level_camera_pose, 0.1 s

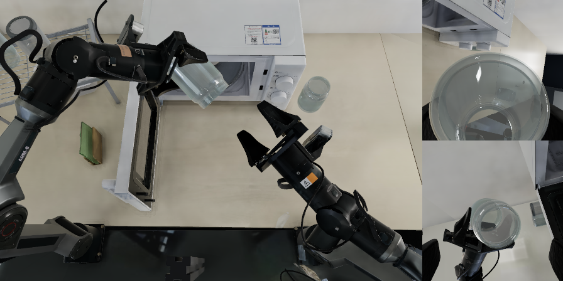R 74 514 245, -64 -10 76, -28 95 -12, 99. L -50 480 346, 76 57 30, 57 -81 12, 75. Camera 866, -2 93 38, 100 2 0
R519629311436490576472595488099 L488620337576557530557419512075

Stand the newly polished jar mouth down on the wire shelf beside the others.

R520631312437500578478596482099 L481620341570561537562422510034
